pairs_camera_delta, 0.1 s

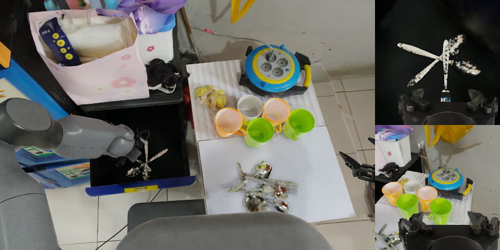R 435 55 761, -32 -48 82, 91 -39 13, 89. L -228 120 1191, -1 26 97, -61 76 -21, 89. Camera 976, 0 -36 -93

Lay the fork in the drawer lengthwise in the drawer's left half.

L: grip=-3
